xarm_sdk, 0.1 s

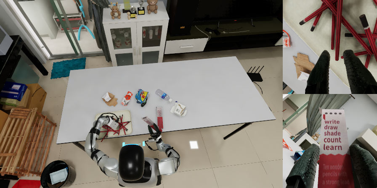R 306 -101 116, 77 39 50, -6 -74 67, 42. L 378 211 74, 41 -17 -90, -69 59 -43, 18. Camera -101 -13 1185, 54 -2 -84, -3 -100 0
right.set_servo_cartesian([305.6, -100.5, 115.5, 53.2, -33.0, 139.2])
right.set_gripper_position(480)
left.set_servo_cartesian([378.0, 210.9, 74.1, -154.4, 7.2, -127.1])
left.set_gripper_position(211)

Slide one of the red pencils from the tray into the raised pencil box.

right.set_servo_cartesian([305.7, -100.4, 115.7, 53.3, -33.0, 139.1])
right.set_gripper_position(0)
left.set_servo_cartesian([388.9, 210.6, 53.8, -154.5, 8.1, -127.2])
left.set_gripper_position(193)
